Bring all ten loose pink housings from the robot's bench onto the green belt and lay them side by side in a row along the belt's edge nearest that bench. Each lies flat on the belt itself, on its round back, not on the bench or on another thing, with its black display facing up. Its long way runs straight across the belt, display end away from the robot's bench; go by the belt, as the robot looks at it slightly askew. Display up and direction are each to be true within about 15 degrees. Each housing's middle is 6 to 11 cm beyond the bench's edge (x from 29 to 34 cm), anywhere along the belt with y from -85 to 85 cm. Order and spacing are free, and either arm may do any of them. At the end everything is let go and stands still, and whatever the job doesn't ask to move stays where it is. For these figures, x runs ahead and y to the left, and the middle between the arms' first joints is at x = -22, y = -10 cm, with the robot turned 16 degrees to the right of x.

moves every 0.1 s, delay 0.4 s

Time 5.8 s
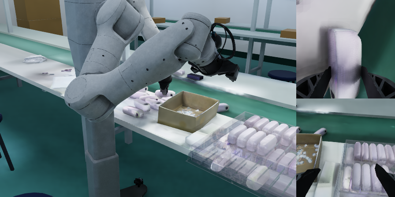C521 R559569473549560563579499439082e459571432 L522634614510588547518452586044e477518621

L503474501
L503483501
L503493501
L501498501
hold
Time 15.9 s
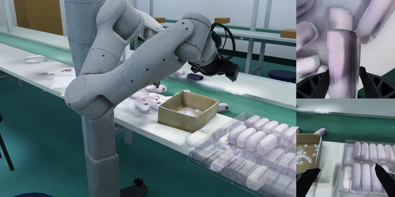C521 R559569473549560563579499439082e459571432 L510622601500600500478500598041e452519636

L521539534500479501490
L510549515500488500490
L500540502500495501490e509529492
L497525500e503521495
L500511497
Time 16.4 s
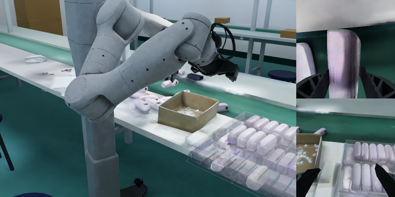C521 R559569473549560563579499439082e459571432 L529627630501600500433500575041e457526634

L499505498
L501501499500500500515
L500501499500500500515
L500501499500500500510
hold
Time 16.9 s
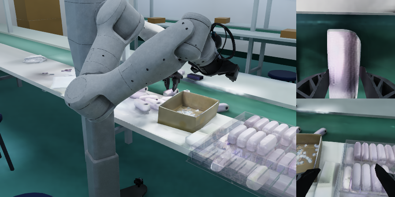C521 R559569473549560563579499439082e459571432 L530640633500600500428500569041e461535631

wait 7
L500489500
L500477500
L504457500505500505500
L507444499510500510500
L514463493518501517500
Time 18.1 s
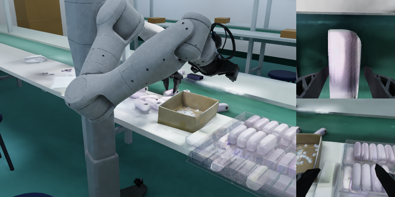C521 R559569473549560563579499439082e459571432 L529639632499600500428499569054e463534630

L513489493525501524500
L511512488518502518500
L509524488509502509500
L501516498504500505500
L500506498
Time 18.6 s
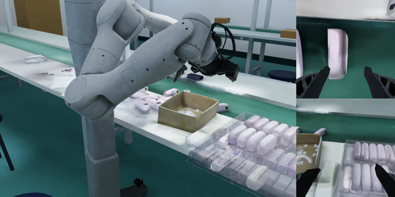C521 R559569473549560563579499439082e459571432 L531622632478595520430470565054e471528625

hold
hold
hold
L496509504
L494518506
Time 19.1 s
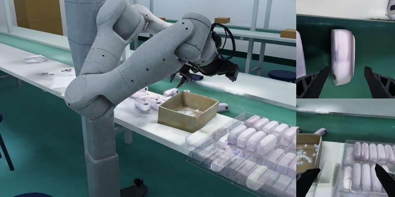C521 R559569473549560563579499439082e459571432 L534628629466588532436453561054e485536610

L492524507500501500500
L492525507
L492519506500500501493e503504495
L494513504500500501493e504500494
L500503504502501500477
L501499502501500500480
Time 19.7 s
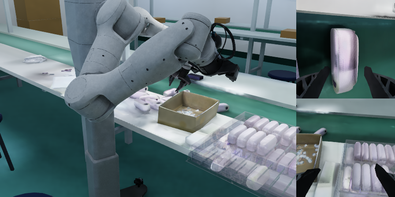C521 R559569473549560563579499439082e459571432 L532635631467589533437453562054e485539609

L501499501500500500485
L501499501500500500485
L501499501500500500485
L500490500
L500481500
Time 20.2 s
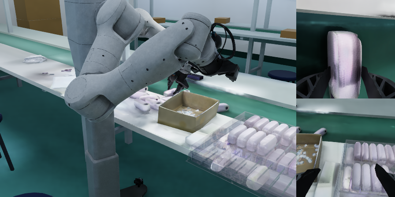C521 R559569473549560563579499439082e459571432 L530640632466588533437453562045e486540608

L502475502
L502474503
L502484502
L502494502e501490500
Le502493499
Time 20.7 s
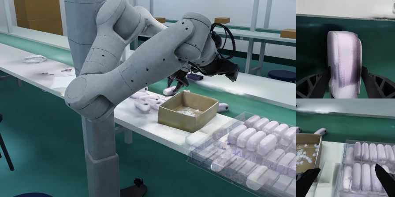C521 R559569473549560563579499439082e459571432 L530634632465588533438452562045e485537610

L501497502
L501498501
hold
hold
hold
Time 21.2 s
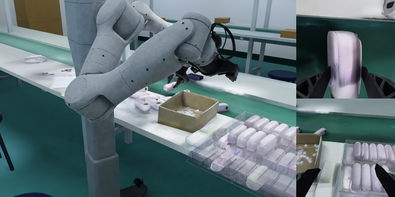C521 R559569473549560563579499439082e459571432 L530631632466588533437452562045e485532611

L502492499497500496490
L503484497493500493490
L505479497486499485490
L507480495480499478490
L504483499477499476490
L503489498475499475490
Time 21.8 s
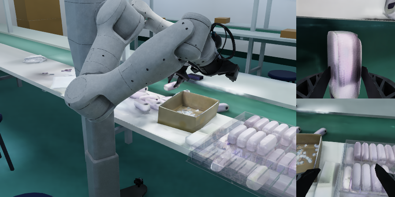C521 R559569473549560563579499439082e459571432 L530629631469590530436457564045e482529615

L501495499475498475490
L500498499475498475490
L499503497475499476490
L498506497475499476490
L499515497475498476490e473540502
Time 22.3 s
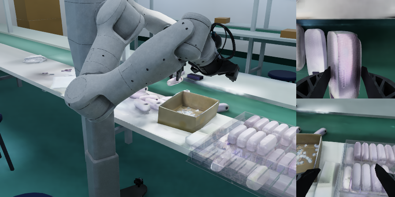C521 R559569473549560563579499439082e459571432 L535622628510599491430513570044e459522633

L498524497475498477490e489548495
L496540495482499486490
L497551493489500493490
L499539491495500498490
L498524494
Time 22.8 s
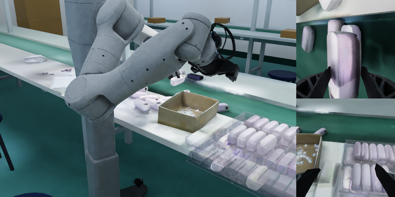C521 R559569473549560563579499439082e459571432 L539621626553569451452572550044e440534639

L500509497
L500504498
L500500499500500500514
L499498499500500500509
L499498499500500500505
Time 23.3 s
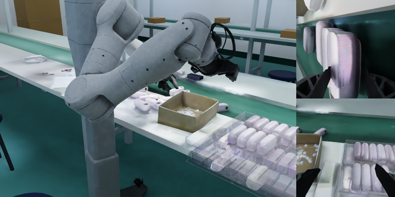C521 R559569473549560563579499439082e459571432 L538637625560556443460583539044e445549634

hold
hold
hold
hold
L496492504
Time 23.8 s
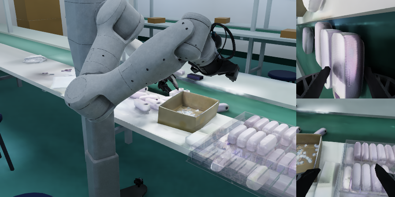C521 R559569473549560563579499439082e459571432 L538637624560556443459583539053e444548634

L492485508
L481470507504505504500
L473459502509510509500
L471463495516516511506
L469476486521521514506
L469487480524523514500
L470492481525523511500
